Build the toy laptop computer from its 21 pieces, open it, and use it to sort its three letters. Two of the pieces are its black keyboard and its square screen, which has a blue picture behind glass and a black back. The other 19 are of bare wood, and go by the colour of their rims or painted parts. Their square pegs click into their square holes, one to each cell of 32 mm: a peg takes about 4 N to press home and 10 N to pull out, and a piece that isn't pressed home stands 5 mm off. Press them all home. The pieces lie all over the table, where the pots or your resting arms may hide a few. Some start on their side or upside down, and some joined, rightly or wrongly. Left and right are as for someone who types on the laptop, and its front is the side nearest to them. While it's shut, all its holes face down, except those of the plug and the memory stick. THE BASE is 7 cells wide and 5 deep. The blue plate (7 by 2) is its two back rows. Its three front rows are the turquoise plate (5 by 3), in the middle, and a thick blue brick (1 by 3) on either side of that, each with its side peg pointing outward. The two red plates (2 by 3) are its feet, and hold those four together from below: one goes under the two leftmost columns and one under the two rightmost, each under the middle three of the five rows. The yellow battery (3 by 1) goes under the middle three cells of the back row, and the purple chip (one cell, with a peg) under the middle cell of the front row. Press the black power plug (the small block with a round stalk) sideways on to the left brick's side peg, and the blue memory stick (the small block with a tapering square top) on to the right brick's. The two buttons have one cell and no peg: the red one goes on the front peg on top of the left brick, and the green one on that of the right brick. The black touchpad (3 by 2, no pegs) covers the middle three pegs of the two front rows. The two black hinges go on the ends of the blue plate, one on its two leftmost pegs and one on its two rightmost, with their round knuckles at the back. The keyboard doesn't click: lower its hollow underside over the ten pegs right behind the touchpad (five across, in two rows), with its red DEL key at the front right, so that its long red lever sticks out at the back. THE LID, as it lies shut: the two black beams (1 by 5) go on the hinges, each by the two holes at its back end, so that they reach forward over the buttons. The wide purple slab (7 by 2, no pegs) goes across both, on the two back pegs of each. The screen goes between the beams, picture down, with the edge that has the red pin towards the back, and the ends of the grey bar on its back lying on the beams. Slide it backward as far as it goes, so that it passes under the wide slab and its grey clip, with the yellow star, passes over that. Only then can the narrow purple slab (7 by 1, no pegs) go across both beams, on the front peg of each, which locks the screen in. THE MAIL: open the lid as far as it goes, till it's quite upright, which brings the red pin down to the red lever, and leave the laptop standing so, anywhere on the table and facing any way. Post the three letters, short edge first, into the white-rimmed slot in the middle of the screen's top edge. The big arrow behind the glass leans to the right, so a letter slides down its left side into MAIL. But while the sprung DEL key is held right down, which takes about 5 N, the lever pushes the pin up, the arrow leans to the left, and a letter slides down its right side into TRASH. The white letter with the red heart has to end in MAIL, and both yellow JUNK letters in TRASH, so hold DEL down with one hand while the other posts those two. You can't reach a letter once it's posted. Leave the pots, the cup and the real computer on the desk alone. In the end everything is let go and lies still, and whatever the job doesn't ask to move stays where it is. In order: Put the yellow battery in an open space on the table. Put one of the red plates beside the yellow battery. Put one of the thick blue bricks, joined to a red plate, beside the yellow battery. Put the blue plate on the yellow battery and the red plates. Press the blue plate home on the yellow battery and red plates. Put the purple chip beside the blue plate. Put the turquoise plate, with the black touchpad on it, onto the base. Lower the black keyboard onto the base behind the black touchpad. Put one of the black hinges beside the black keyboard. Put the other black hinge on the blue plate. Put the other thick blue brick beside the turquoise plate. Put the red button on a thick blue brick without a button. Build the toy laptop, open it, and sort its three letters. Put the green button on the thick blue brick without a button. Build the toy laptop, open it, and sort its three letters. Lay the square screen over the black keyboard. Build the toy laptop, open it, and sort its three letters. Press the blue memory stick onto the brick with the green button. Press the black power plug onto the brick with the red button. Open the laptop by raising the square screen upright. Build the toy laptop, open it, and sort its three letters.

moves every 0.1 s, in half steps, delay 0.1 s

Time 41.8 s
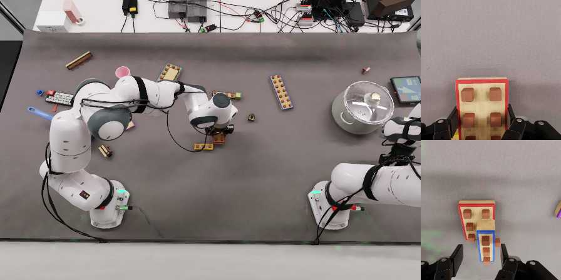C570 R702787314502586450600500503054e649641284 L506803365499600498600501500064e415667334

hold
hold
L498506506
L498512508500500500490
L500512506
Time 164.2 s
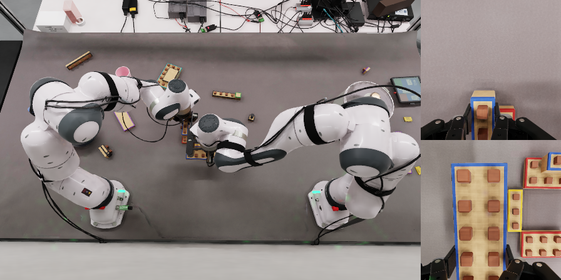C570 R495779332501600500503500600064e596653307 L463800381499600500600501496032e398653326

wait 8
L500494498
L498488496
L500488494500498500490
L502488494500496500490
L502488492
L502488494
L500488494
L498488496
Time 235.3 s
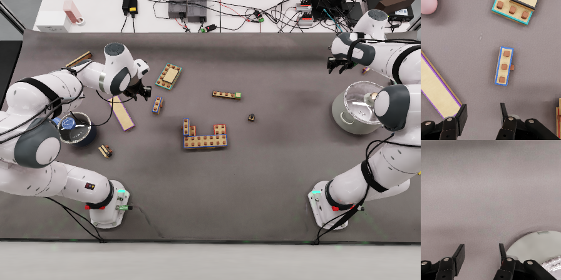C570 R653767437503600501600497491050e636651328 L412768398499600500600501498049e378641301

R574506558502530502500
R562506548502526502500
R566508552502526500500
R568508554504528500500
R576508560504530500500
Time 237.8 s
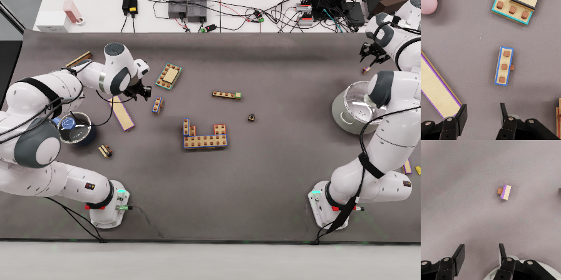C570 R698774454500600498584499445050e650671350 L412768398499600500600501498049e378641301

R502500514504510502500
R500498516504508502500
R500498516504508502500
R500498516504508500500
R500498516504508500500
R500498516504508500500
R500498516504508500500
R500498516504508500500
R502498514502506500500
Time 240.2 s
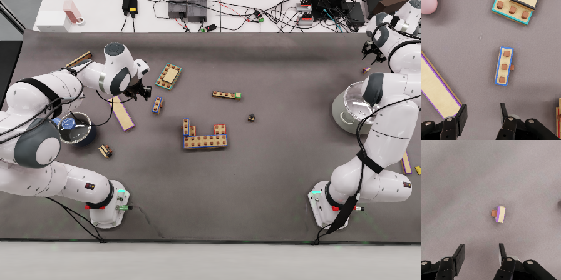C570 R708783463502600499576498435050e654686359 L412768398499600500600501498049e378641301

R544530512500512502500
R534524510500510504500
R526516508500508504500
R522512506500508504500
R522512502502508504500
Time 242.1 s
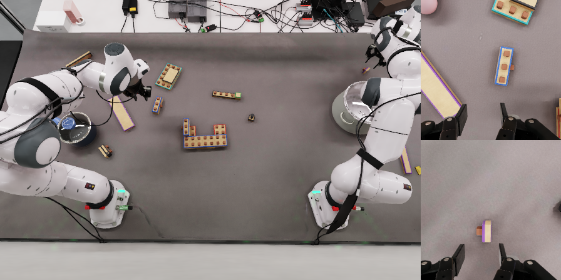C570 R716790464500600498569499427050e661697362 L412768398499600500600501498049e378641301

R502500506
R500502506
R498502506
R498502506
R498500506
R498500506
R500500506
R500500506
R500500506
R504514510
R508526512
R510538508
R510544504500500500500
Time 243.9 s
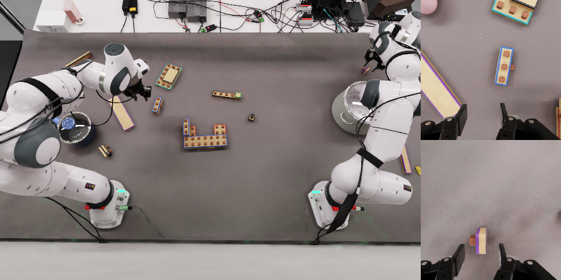C570 R718798464499600498568499427050e663702362 L412768398499600500600501498049e378641301

R500520508
R502518508
R502516508
R502512510504500500500
R502508510
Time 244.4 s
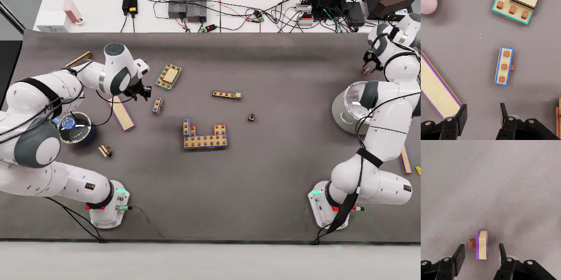C570 R718801465499600498568499427050e663704363 L412768398499600500600501498049e378641301

R502504510
R502502508
R500500506
R500502506
R500502504
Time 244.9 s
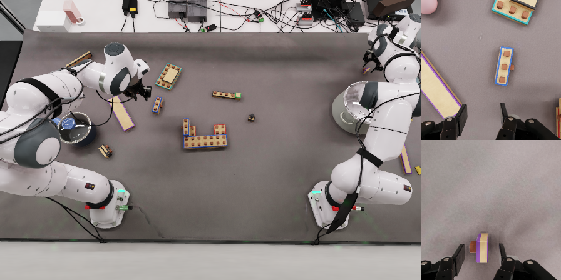C570 R719801465499600499568500427050e663705363 L412768398499600500600501498049e378641301

R500502504
R500502504
R500502504
R500502504
R500502504
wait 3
R500500502502500498460
R500500502500500498460
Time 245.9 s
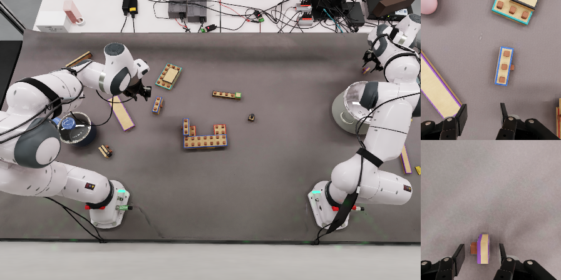C570 R719801466499600500568500427049e664705363 L412768398499600500600501498049e378641301

R500500500500500500460
R498500496500500500468
R498500496500500500482
R498500496500500500485
R498502496498500500485
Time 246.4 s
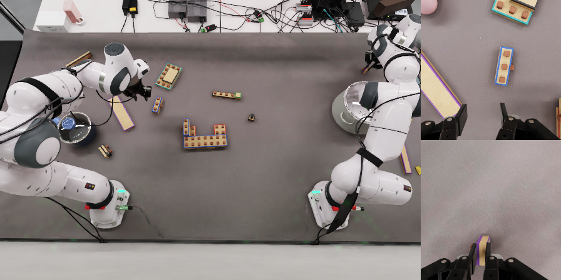C570 R719801466500600500568501427016e664704363 L412768398499600500600501498049e378640301

R498502496498500500485
R498502496
R498500496
R498500496
R498500496
R498500496
R498500496
R500468500502500500490 L512462518506502496506
R502438506504500498490 L524424534514504494506
R496404494504502500490 L542404528512512490505
R490378480502502502490 L556400512508520488500
R474380458498502506490 L568420490500526486500
R456392438492500510490 L574442480498530484500
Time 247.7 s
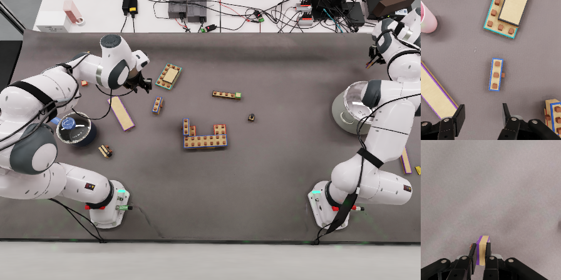C570 R719788468500600504568504427016e663698361 L418754403504600505599497490054e377640297

R446410428490498510490 L572460478496530486500
R430426426490494510490 L572472482496530486500
R422436428492492510490 L572476484498530484500
R416442426492488510490 L574476486498530484500
R434456436494490508490 L556482490498522488500
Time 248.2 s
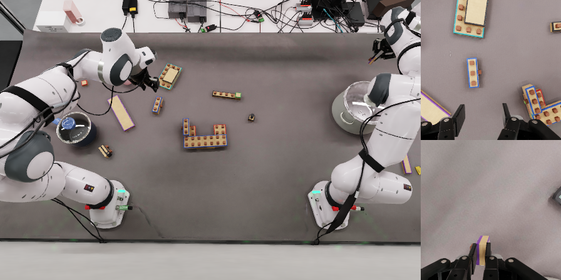C570 R709774462493600502568506427016e658683356 L430748400513599503595488472054e376640294

R432458436496488508490 L556482492500522488500
R428458436496486510490 L562482494500524486500
R418456434498484510490 L572482492502528484500
R432462444498486508490 L558488494500522486500
R424462442500486510490 L560490496502522486500
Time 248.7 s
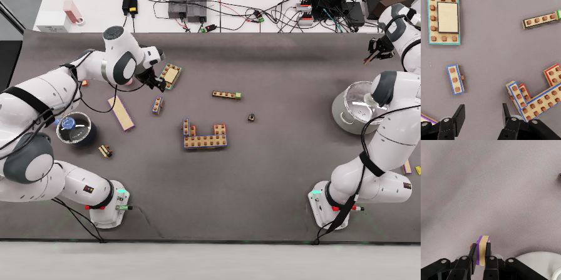C570 R698767456489599501572509431016e653673350 L439744398520598502589483457054e377640294

R420462442500484510490 L564490498502524486500
R412460438500484512490 L574488498504528484500
R428468448500486508490 L562492502502520486500
R424468446502486510490 L566496504504522486500
R420468442502486510490 L570498506504522484500
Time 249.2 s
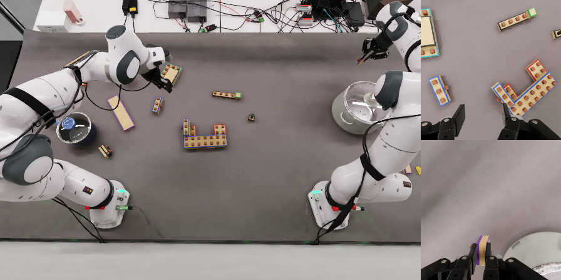C570 R685761451484599500575512435016e649664344 L448741396527596500580478445054e377640294

R412466440502484512490 L580498508506526482500
R428472448502486510490 L566504512506520486500
R424470446504486510490 L570504514508520486500
R420470444504486512490 L574506516508520484500
R410470440504486514490 L584502514510524482500
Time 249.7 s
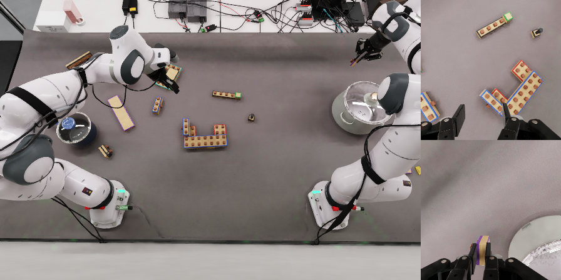C570 R673757446479598499579517441016e646658338 L458739394535594499569474433054e378640295

R428476448504488510490 L568506516506518486500
R426476446504488510490 L570506516508518486500
R422476446506486512490 L576506516510520484500
R412474444506484514490 L586504516512522480500
R430480450506488510490 L570508514508516484500
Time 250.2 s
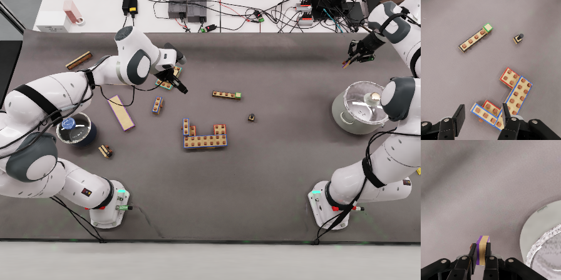C570 R659753440472596498581522446016e644653331 L469737394543590499556472422054e380640298

R428478448506488510490 L570508516510516484500
R422478446508488512490 L574508516510518484500
R412478444508486512490 L584506516514522482500
R432482452508488510490 L570508516510516486500
R430482450508488510490 L574510518512516484500
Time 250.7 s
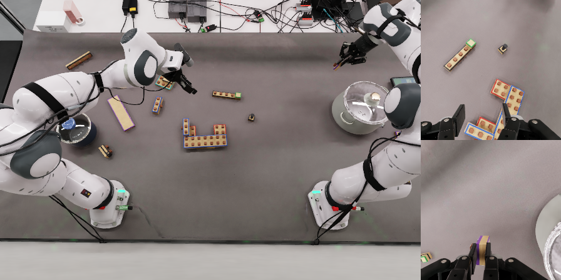C570 R646749434467594498583528452016e642649324 L480736393551586498543473414054e382641300

R426482448508488512490 L578510518512516482500
R416482444508488512490 L586510518514520480500
R434486454508490510490 L568512516510514486500
R430486452508490510490 L572514518512514486500
R426484450508488510490 L578512520514514484500
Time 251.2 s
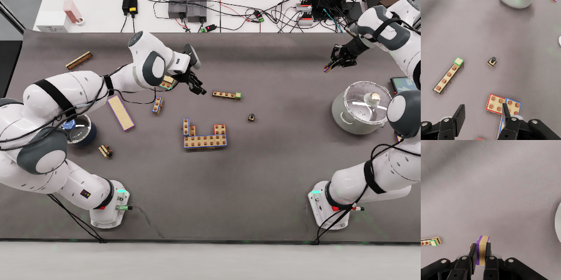C570 R633746429461592498583534457016e640646318 L490735392558581497530475408054e386642304

R416484444510486512490 L590512518516516480500
R434488452508490510490 L572514518512512484500
R432488450510490510490 L576518518512512484500
R428486448510490512490 L582520520514512484500
R418486444510488514490 L592520520518514480500
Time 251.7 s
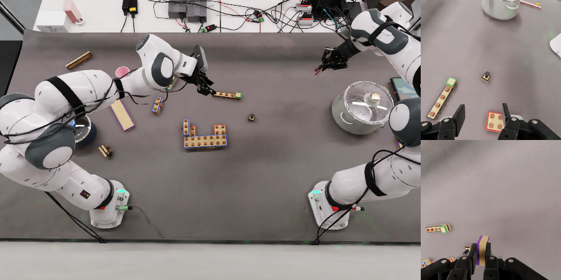C570 R620744424455589497583541462016e638644312 L502734392566575497517481403054e389643308

R438490452508490510490 L576522520514510486500
R434490450508490510490 L578528520512510486500
R430490450510490512490 L582530520514510484500
R418490446510488514490 L594530520516510480500
R438492454510492510490 L574530520512506486500
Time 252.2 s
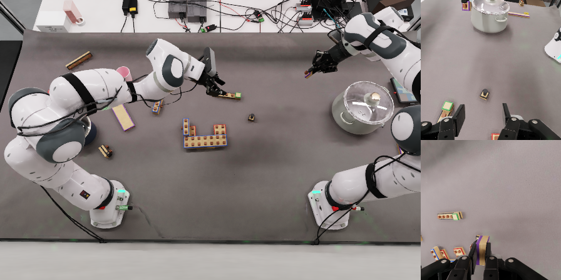C570 R606742418449586496582548468016e637643307 L515735392573568496505489401054e394646313

R436492452510492510490 L570534518510504488500
R432492450510490510490 L568532518512502490500
R420492444512490514490 L572532516514504488500
R440494452510492510490 L558530514510500492500
R438496452510492510490 L548530512506498494500
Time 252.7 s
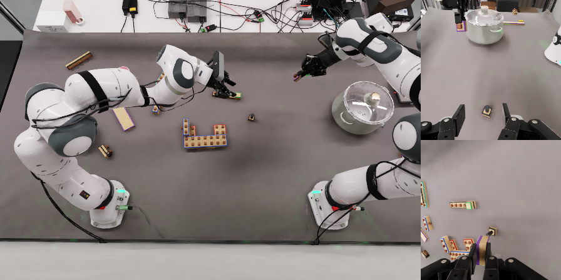C570 R592741412443582496580554474016e636642303 L526738392578563496498496400054e399649317

R434496450510492512490 L538528514506496496500
R422496446512490514490 L534524512506496496500
R442498454510492510490 L528522512504496498500
R440500452510492510490 L524522512
R434500452512492512490 L518522514
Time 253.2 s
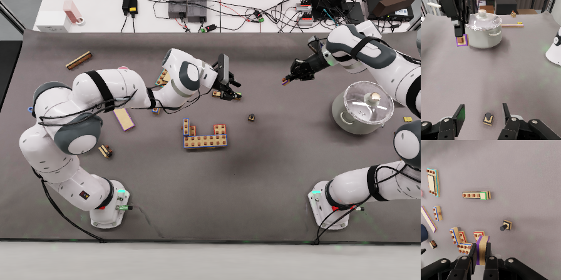C570 R579740407438578495577560479015e635641300 L530739391579562497497499400054e401651319

R424500448512492514490 L516522514502494498500
R444502454510494510490 L514524514502494500500
R442506452510492510490 L514524514502494500500
R438510452510492510490 L512524512
R428512448512492512490 L512524514
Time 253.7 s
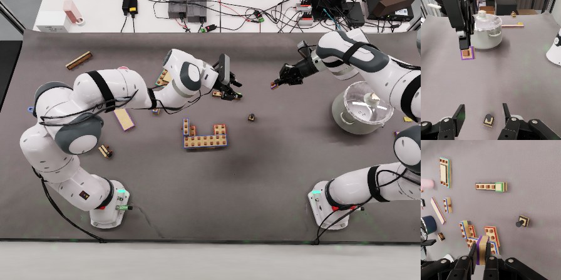C570 R566740402432573495573567485015e634641299 L530739391579561498497499400054e402651319

R446512456510494508490 L512522514
R444516458510494510490 L512522514
R446518462510496512490 L512522514
R446520466510496512490 L512524514
R452524468510496508490 L512524514
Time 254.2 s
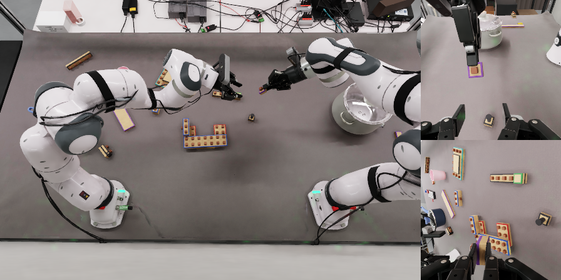C570 R553742396426567495567573490015e632641298 L530739391579561498498500400054e402651320

R458522476510496508490 L512522510
R466518482512498508490 L510516510
R472516488512498506490 L508512508
R480514488510498504490 L508512508
R482514488510498504490 L508512508
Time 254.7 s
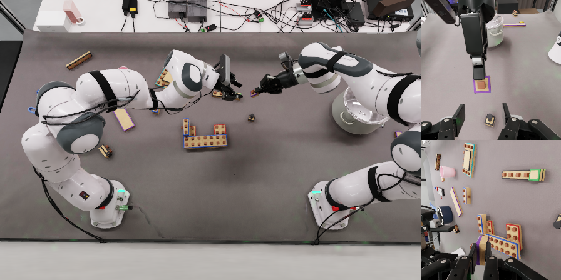C570 R545743394423563497563577494015e631641299 L531740392579562498498500400054e403652320

R484512488510498504490 L508512508
R490514490508500502490 L508512508
R492512490508500502490 L508512508
R490508492510500502490 L506512506
R492508492510500502490 L506510504
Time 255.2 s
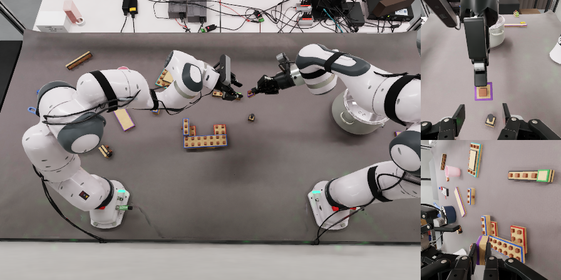C570 R542743394421561498561579497015e630641300 L531741392579561499499500400054e403652320

R498510492508500500490 L502504504
R502512490506500500490 L502500502
R504512490
R504512490
R506512490
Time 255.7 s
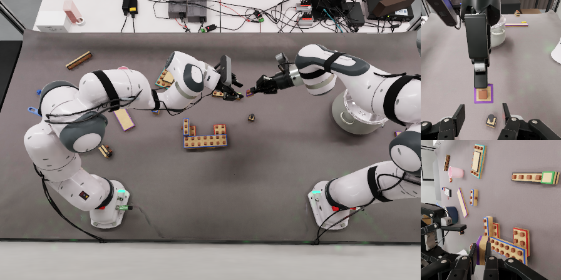C570 R541743394420560499560580498015e630641300 L532742393579561500500500400054e404653321

R506512490
R506512490
R506512490
R506512490
R504510490
R502506492
R502500494
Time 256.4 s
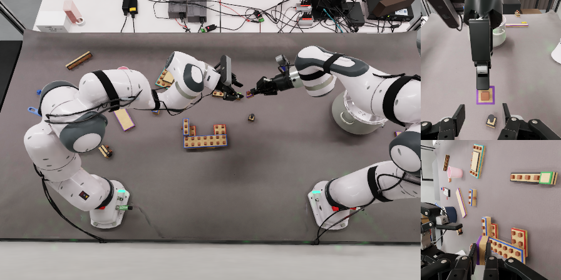C570 R541745393420561500561580499015e630641300 L532741393579561500500500400054e404653321

R502496498
R502494500
R502492500
R502492500
R502492500
R502492500
R502492500
R502492500
R502492500
R502494500 L506514498498500498500
R502494498 L512528498
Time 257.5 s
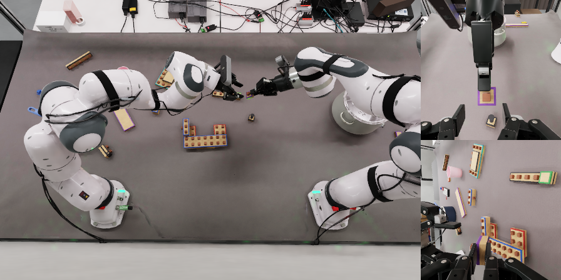C570 R541745393420561500561580500015e630641299 L532741393579561500500500400054e404653322

R502498498 L520534498500500494500
L524536500500500492500
L530528504502500490500
R504502498 L530518508502500492500
R504502498 L524510512502500492500
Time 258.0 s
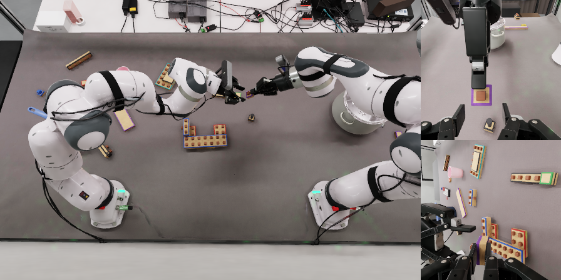C570 R541744393420560501560580500015e630641299 L536747391582558500500500400054e406655324

L522506512
L520506512
L516506510
L516506508502498498500
L514508506
